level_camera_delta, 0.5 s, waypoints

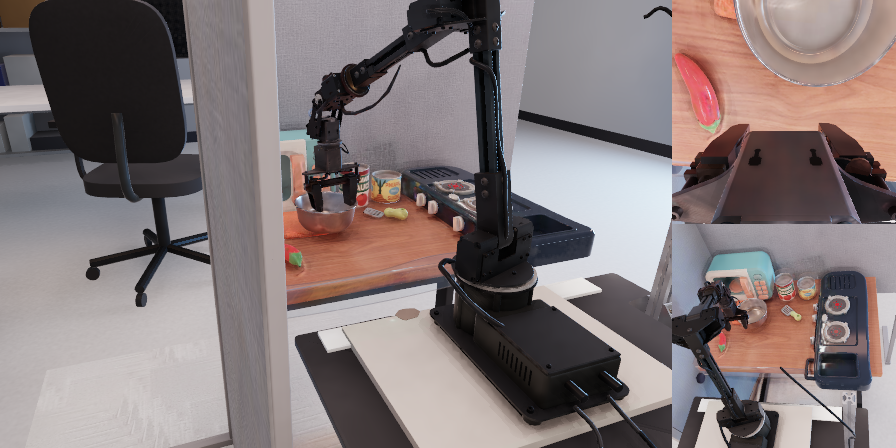R -4 273 766, 5 100 -4, 89 -3 45, 49. Camera 366, 0 38 92, 100 0 0

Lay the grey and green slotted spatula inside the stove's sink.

R578502610481439483495
